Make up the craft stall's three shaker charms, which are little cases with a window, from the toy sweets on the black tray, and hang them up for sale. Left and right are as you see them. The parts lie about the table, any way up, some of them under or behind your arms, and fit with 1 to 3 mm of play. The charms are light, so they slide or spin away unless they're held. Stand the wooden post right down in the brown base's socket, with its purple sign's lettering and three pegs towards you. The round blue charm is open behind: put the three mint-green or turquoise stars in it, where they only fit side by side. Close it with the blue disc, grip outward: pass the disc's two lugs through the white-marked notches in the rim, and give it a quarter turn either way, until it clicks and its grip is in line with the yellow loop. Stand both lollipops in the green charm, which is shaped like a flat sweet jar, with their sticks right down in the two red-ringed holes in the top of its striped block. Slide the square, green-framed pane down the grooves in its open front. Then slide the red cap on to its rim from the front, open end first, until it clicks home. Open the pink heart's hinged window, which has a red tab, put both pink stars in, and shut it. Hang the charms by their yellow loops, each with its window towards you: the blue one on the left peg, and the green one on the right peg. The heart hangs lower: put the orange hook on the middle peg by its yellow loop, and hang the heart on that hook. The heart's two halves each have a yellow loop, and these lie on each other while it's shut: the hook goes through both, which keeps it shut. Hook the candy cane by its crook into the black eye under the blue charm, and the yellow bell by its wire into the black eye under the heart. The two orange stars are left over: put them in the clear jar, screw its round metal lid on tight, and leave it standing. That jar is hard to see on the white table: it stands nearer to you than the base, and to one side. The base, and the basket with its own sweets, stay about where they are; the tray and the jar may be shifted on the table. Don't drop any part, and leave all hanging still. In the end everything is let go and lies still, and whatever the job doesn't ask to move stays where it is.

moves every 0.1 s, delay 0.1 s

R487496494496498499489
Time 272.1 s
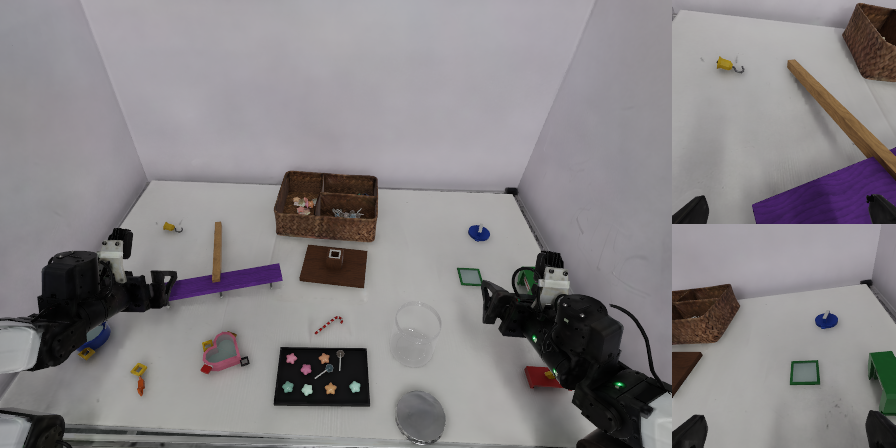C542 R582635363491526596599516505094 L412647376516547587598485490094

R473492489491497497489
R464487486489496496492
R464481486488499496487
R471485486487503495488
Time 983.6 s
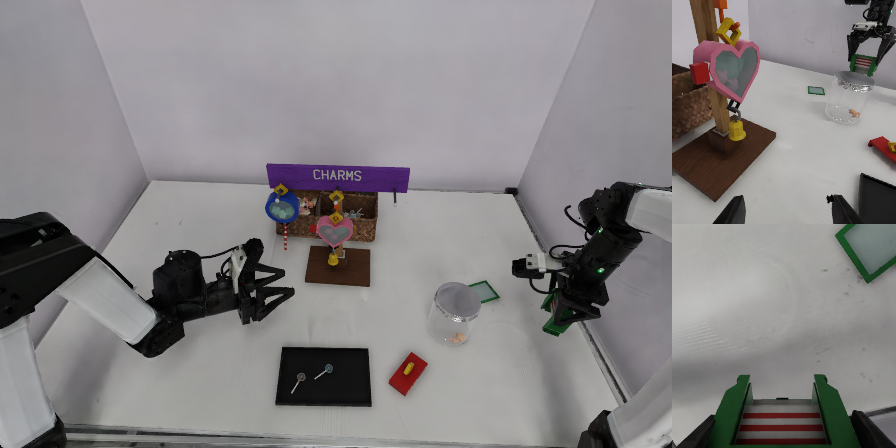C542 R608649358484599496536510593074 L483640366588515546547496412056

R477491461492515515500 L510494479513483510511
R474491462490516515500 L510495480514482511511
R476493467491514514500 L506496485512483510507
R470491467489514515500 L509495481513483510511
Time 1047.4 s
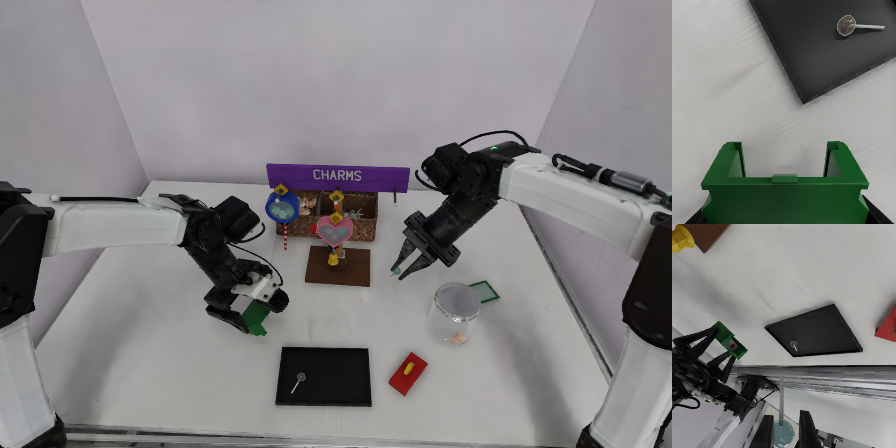C542 R530626363442580487568539438013 L468656359540591492456512411074

R512498504488517494500 L547478498497492477500
R513497505487518494500 L551477498497492475500
R513497505487519494500 L553475500496492474500
R512498504488516495500 L548476501497493476500
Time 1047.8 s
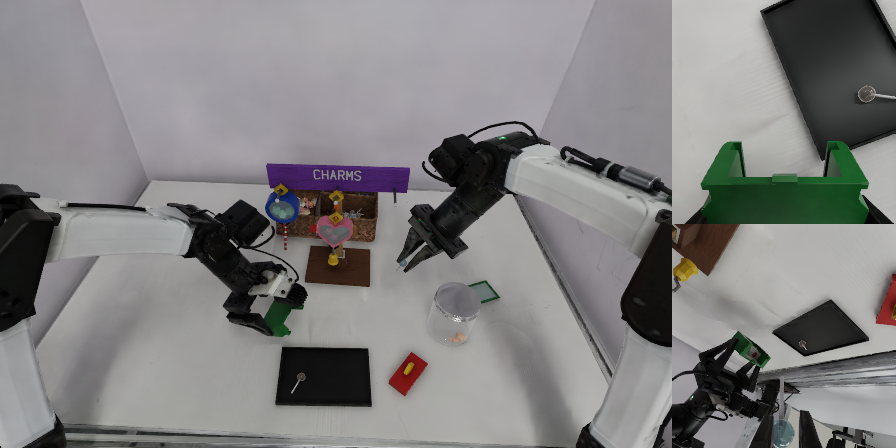C542 R533624365443581489557529423013 L481654358556582493468515407074

R513497505488517495500 L552474503497493474500
R513497505487519495500 L554475504496492473500
R512497504488516495500 L548478504497493476500
R513497504487518495500 L551479506496494475500
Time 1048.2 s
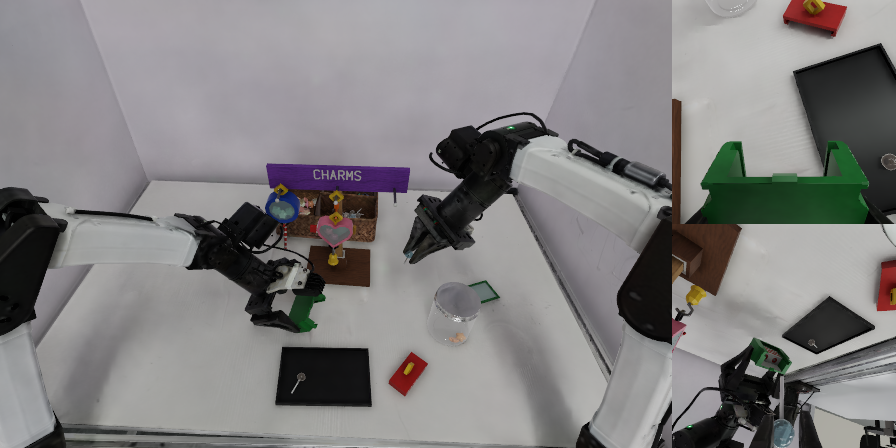C542 R536621368444582491544521413013 L493650358571571497479517404074

R513496504487519495500 L553481508495493475500
R512498503488517495500 L546485508496494477500
R513497503487518495500 L548483509496494476500
R513497504487519495500 L550479510496494474500
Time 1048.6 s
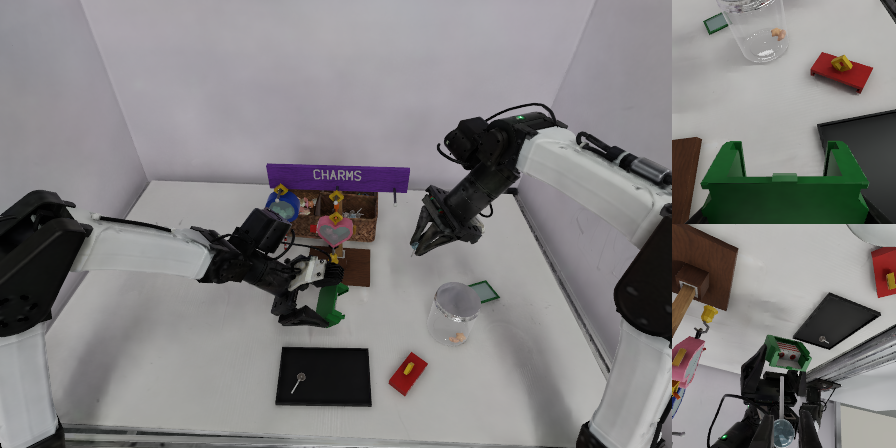C542 R538619370444583493532513406013 L503649360580560500489516402074

R512499503488517495500 L546478511497495476500
R510501500490512496500 L549475512497495475500
R506504497493507497500 L552469515498494473500
R504505496495504497500 L549465516500495474500
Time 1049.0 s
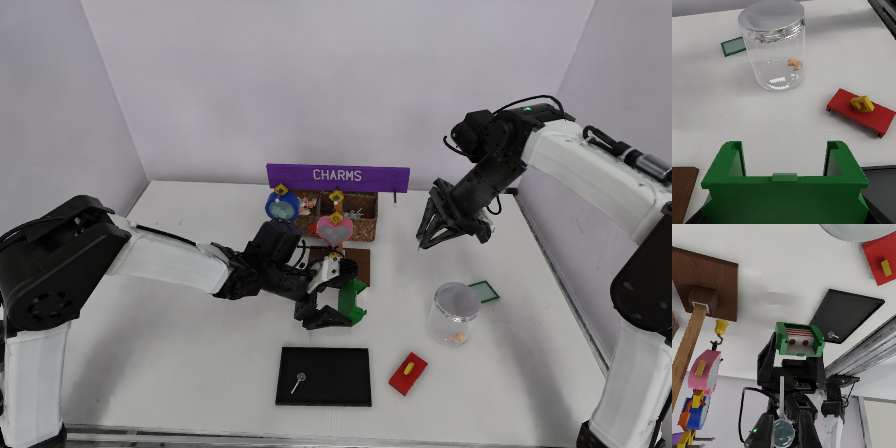C542 R541617372445584494519505402013 L514650363588547503499509400074

R503505497496502498500 L551460519501494472500
R503505497496501498500 L549457521502493472500
R503504497497501498500 L547456523503492473500
R502503498 L536460518504493478500
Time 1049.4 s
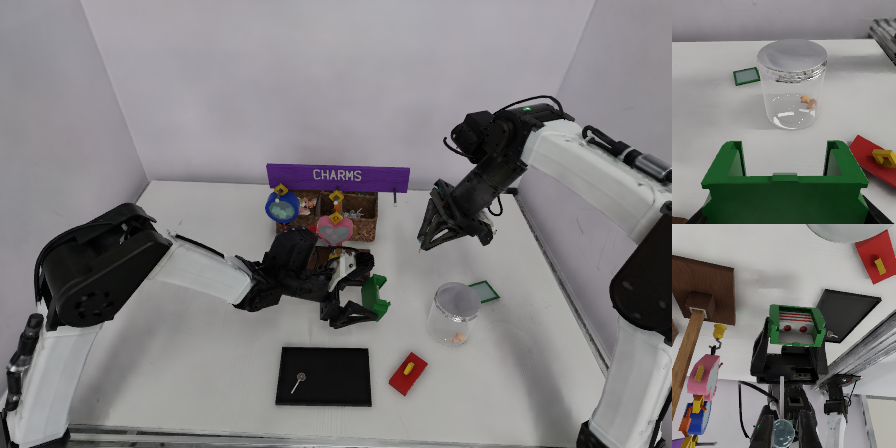C542 R541618371447584492517502401013 L526649367594532507507503400074

L530462516504494480500
L527462514504495481500
L527463515505495481500
L525467512504495483500
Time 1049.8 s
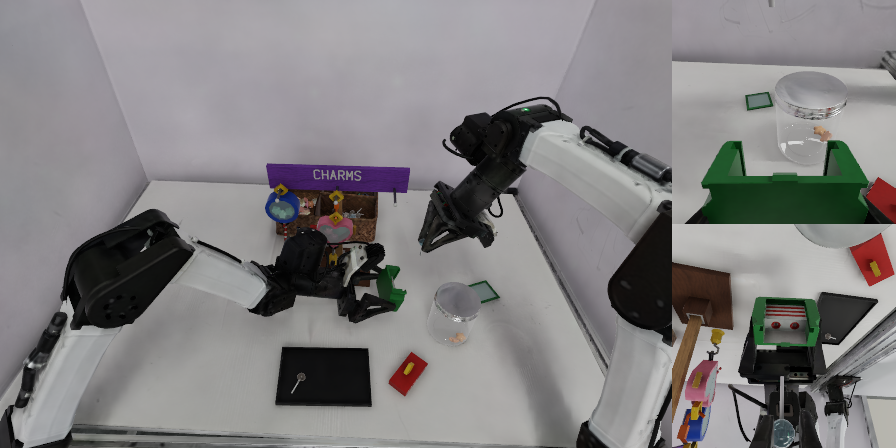C542 R542618371447585492516501401013 L532646370597523512512501401074

L521469510504496484500
L520469509505497485500
L519468509505497485500
L518469509505497485500
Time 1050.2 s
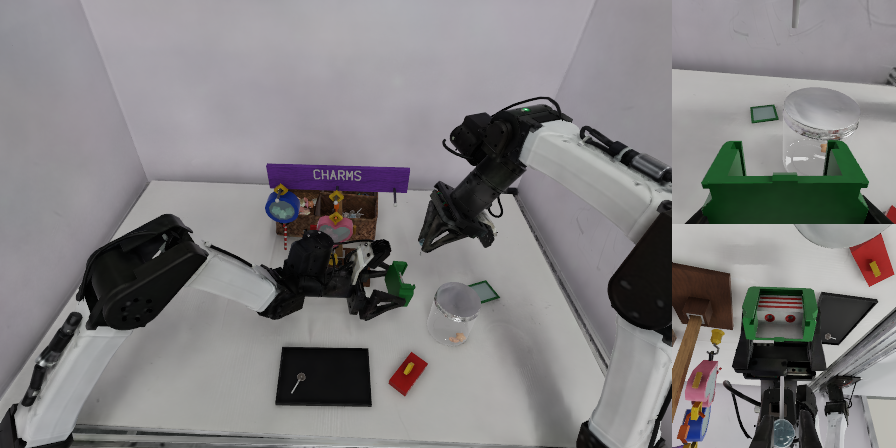C542 R542618371447585492516501401013 L535645371597519514514499401074

L517469508505497486500
L515471506506497487500
L512471505506498488500
L510471505506499489500
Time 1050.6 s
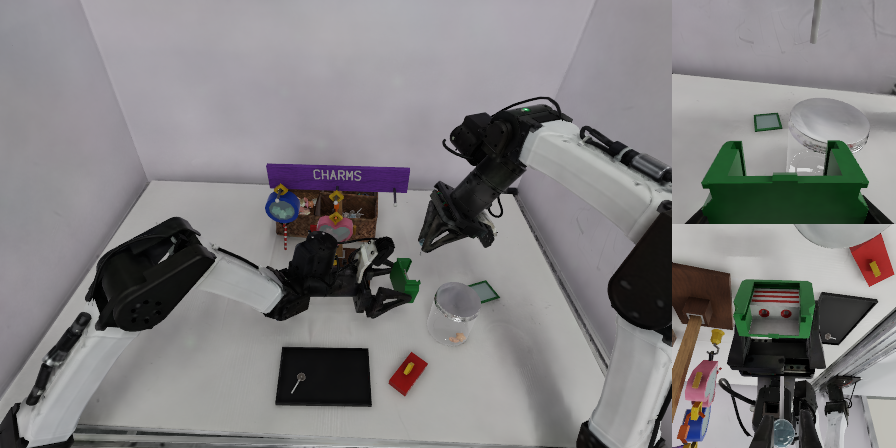C542 R542618371447585492516501401013 L538645372597516516517497401074

L509472505506499489500
L509472504507499490500
L508474504507499490500
L507476503506499491500
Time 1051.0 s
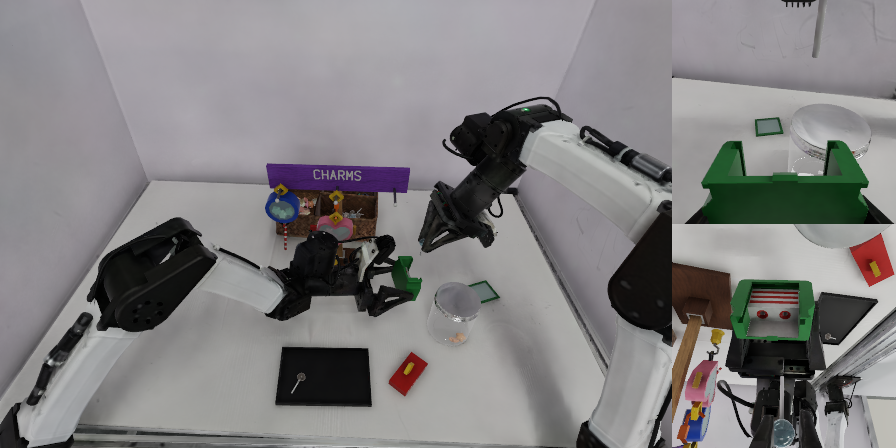C542 R542618371447585492516501401013 L539643373598513517517498402074

L505480501505500493500
L503486500503500495500
L501492500502500497500
L500497500
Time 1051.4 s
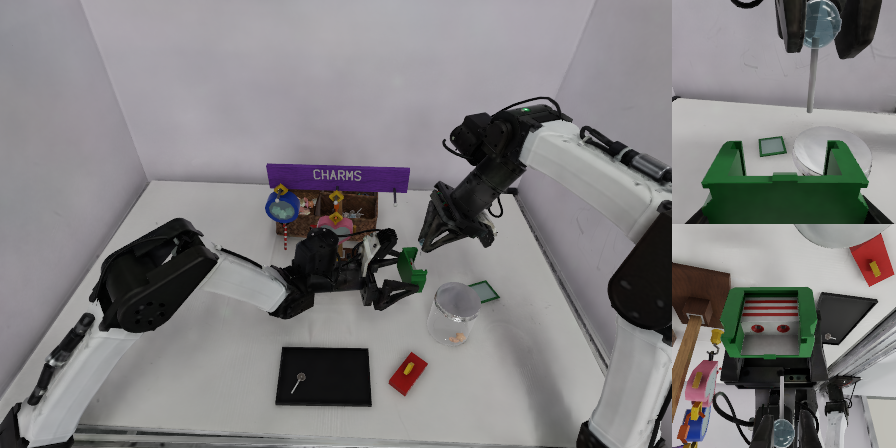C542 R542618371447585492516501401013 L540638374598507517517501402074

hold
L500503500
L499504500
L499504500
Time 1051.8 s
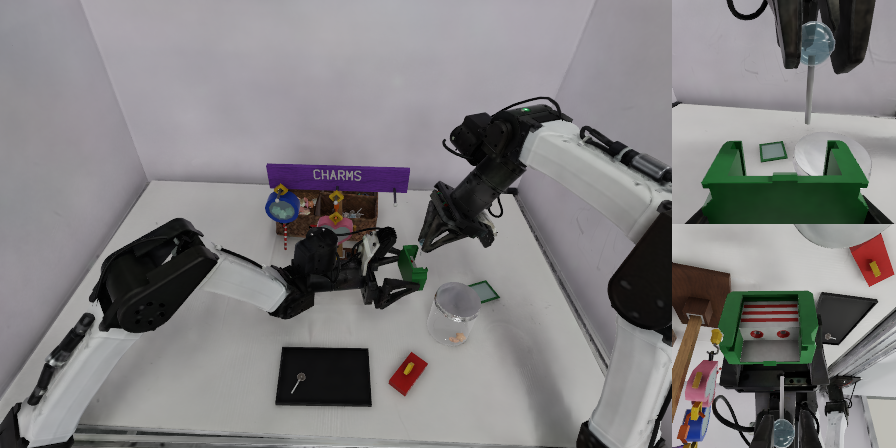C542 R542618371447585492516501401013 L541637374598505517517502402074

L499502500
hold
L499502500
L499502500
L499502500
R498505499
R496510498501499500500 L500502500
R496510499 L500502500
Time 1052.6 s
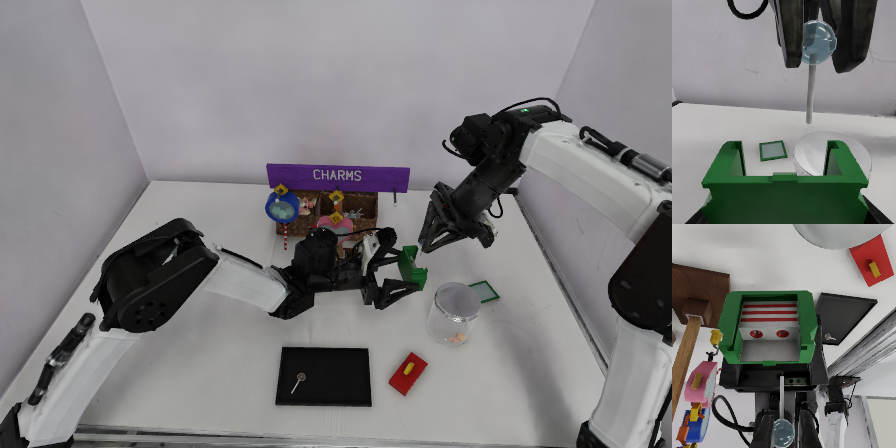C542 R542619371448585491516500401013 L541637374598505517517502402074

R496508501
R496506503 L500502500
R496507501
R495507501
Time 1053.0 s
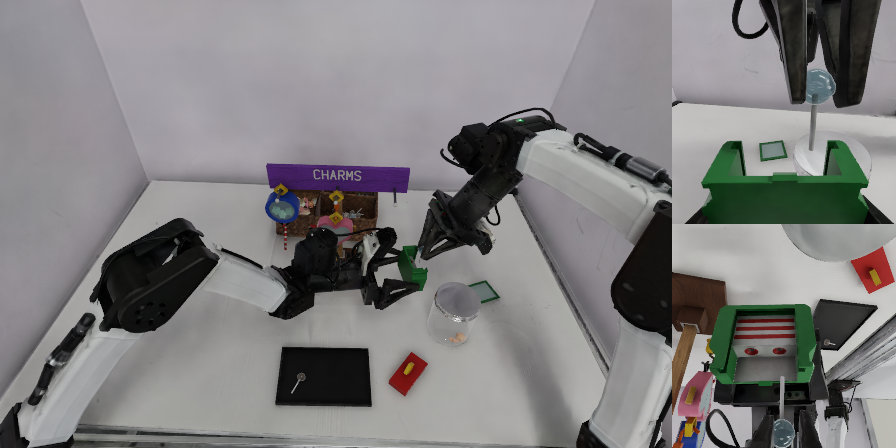C542 R542623371448585491516500401013 L541637374598505517517502402074

R495507501503499500500
R494507501
R494506501
R495503501
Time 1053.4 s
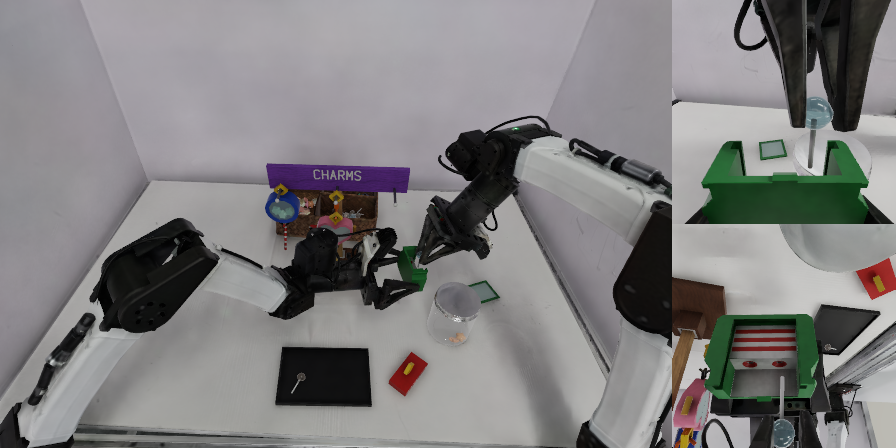C542 R541626371448585491517500401013 L541638374598506517517502402074

R496500501
R496498501
R497498500
R497498500
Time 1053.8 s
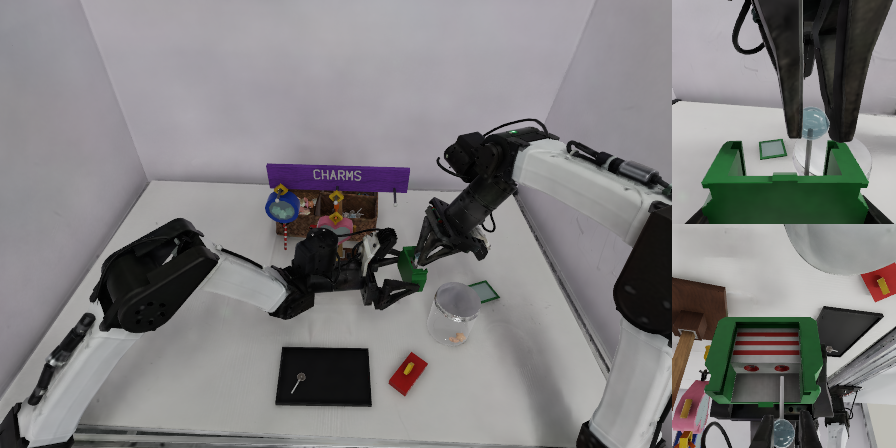C542 R541627371448585492517501401013 L541638374598506517517502402074

R497498499
R497498499
R498498499
R499500500
hold
